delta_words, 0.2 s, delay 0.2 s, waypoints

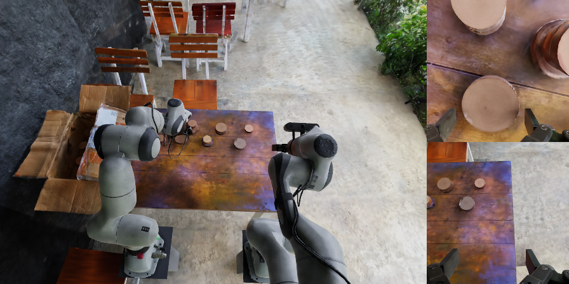R 329 892 487, 2 89 46, 100 -1 -4, 88. L -183 1254 748, 0 100 1, 98 0 22, 88. Camera 1277, 1 86 50, 100 -1 0

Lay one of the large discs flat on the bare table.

L left 3 down 10 away 9 tipnear 1 cw 1
